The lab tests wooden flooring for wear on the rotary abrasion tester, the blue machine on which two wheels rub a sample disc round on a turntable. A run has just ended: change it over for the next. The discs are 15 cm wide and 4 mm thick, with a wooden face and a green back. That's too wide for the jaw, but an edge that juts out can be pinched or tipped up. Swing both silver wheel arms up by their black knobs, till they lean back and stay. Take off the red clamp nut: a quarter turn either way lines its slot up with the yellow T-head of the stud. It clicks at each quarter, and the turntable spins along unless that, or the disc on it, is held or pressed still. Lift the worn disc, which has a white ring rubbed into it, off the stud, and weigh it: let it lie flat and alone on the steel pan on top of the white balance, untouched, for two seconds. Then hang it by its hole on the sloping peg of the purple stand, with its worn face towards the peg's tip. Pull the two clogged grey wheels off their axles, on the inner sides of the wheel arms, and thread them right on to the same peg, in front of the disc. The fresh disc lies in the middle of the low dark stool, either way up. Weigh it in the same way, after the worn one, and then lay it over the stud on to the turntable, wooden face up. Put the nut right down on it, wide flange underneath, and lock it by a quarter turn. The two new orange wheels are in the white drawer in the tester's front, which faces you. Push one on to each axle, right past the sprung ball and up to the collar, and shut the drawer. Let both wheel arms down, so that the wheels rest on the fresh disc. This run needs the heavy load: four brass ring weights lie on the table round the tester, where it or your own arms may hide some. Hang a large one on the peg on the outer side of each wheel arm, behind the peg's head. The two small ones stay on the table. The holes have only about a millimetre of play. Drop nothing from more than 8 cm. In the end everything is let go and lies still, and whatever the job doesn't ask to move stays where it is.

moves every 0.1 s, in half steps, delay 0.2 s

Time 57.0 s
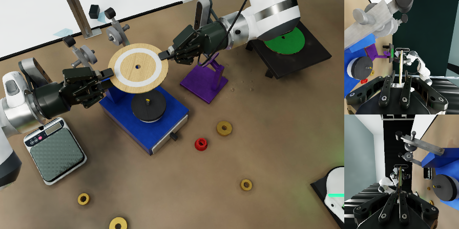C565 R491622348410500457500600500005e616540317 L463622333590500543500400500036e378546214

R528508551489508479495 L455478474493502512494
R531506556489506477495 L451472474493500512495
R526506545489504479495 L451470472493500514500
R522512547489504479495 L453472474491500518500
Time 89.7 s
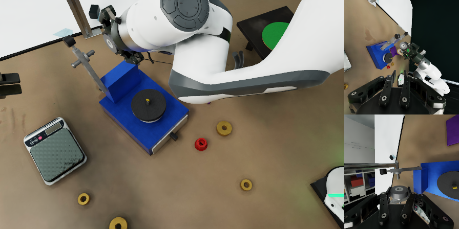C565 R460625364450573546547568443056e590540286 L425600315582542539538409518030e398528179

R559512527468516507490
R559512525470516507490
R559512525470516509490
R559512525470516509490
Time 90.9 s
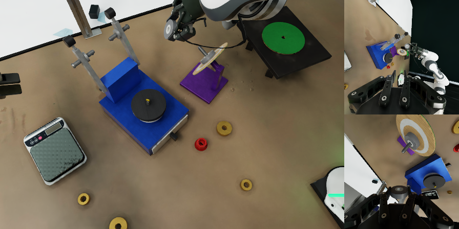C565 R499635383450586511505515401056e607534297 L425600315582542539538409518030e398528179

R555508531470518509490
R553510528472516509490
R551512530472516509490
R539520520472516509490
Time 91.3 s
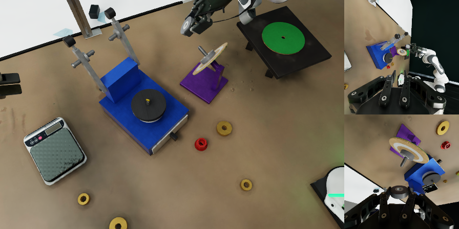C565 R512638389446584499490492401056e610534300 L425600315582542539538409518030e398528179

R526526511470516509490
R504536494472518507490
R492538490476516507490
R489528487484510505490
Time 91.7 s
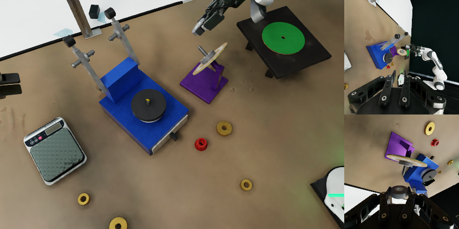C565 R520644392441579488478470407056e610536305 L425600315582542539538409518030e398528179

R490518492488506505490
R492512494490506506490
R490514494490506504490
R490514494494506502490
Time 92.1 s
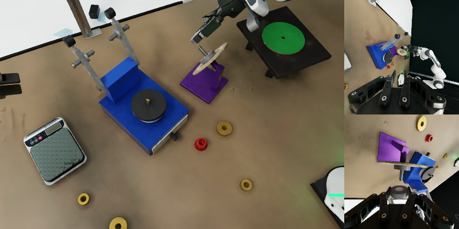C565 R519650389437576483472458414056e608538309 L425600315582542539538409518030e398528179

R490508496494504504490
R494506498494504504490
R496510496494504504490
R492510496496504502490
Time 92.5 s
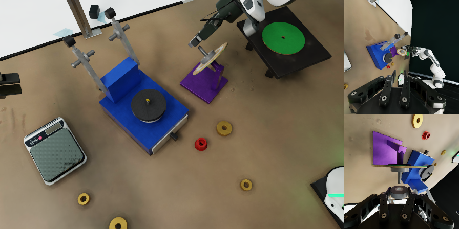C565 R517653387435574481470452417056e607539310 L425600315582542539538409518030e398528179

R492504498
hold
R498496504
hold
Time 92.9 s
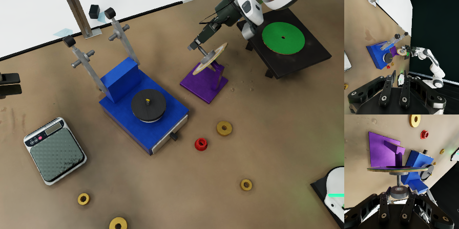C565 R517655386435573480469450419056e607540311 L425600315582542539538409518030e398528179

hold
R504500500
R510502496
R510502494
R508502492
R508504492
R508504492
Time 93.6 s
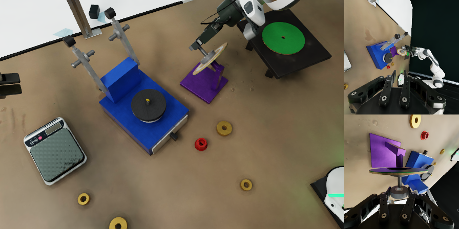C565 R518655386434573480469450419056e607540311 L425600315582542539538409518030e398528179

R508502492
R508502492
R508506492
R508506492
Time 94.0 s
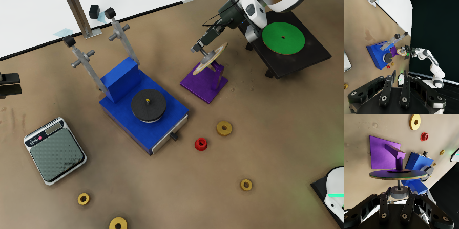C565 R519656385434573480469450419056e608539310 L425600315582542539538409518030e398528179

R510504492
R510504492
R508504494
R508504492
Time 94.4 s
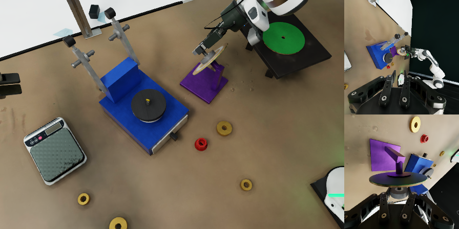C565 R521657383434573480469450419056e608539310 L425600315582542539538409518030e398528179

R508504492
R510504492
R508504492
R508504492
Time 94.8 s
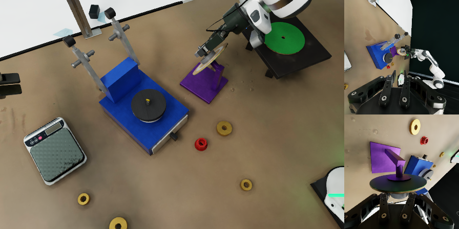C565 R523658382434573480469450419056e609538309 L425600315582542539538409518030e398528179

R508504492
R508504492
R508504494
R504502496
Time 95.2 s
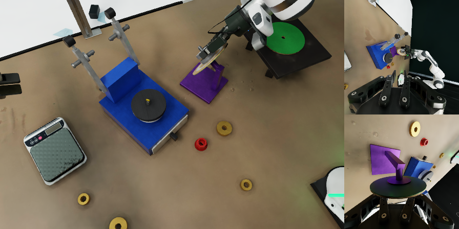C565 R524660381434573480469450419056e609538309 L425600315582542539538409518030e398528179

R502500498
hold
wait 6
R502500498498500500518
R502500498498500500518
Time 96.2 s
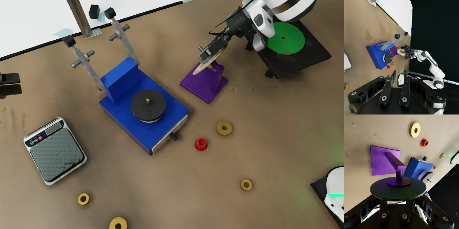C565 R525660380434573480469450419056e610538308 L425600315582542539538409518030e398528179

R502500498500500500518
R500498502500500500512
R496498504
hold
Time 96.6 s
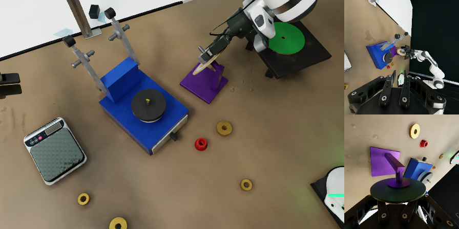C565 R525660380434573480469450420073e610538308 L425600315582542539538409518030e398528179

hold
hold
hold
hold
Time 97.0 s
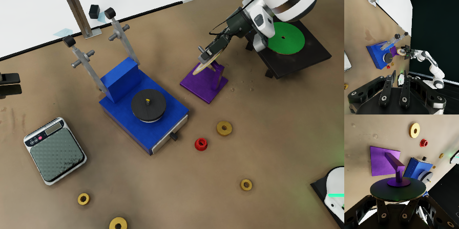C565 R525660380434573480469449420074e610537308 L425600315582542539538409518030e398528179

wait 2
R522470509
R543442520
R555426521504492496471
R552438510508484492471
R540456506513478485474
R540458508517474483484
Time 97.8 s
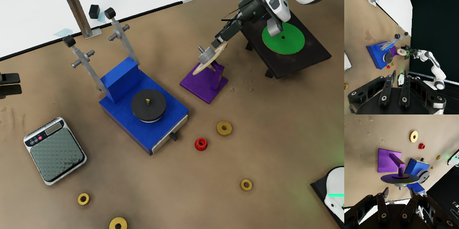C565 R533649384436574479471452417066e615534304 L425600315582542539538409518030e398528179

R548466510517474481494
R552478510515474483500
R555498513515474483500
R557506515515474483500
